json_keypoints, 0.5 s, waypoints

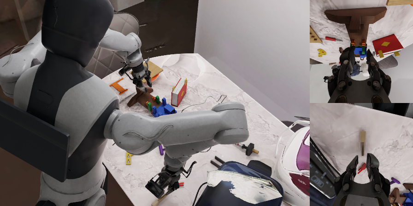R 114 -298 40, -25 7 -97, 26 97 0, 25. L 523 33 115, 4 -35 -94, 96 -25 13, 30. Camera -613 -669 1398, 60 35 -72, 50 -87 0
{"right": {"points": [144.0, -305.4, 155.8, 107.7, -319.2, 40.1, 119.3, -275.9, 39.9]}, "left": {"points": [518.4, 74.9, 227.2, 546.9, 27.3, 118.0, 499.3, 39.5, 111.5]}}

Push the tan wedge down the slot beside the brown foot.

{"right": {"points": [138.9, -303.4, 128.1, 102.8, -317.2, 12.3, 114.4, -274.0, 12.2]}, "left": {"points": [518.4, 74.8, 227.3, 547.2, 27.2, 118.0, 499.0, 39.5, 111.5]}}
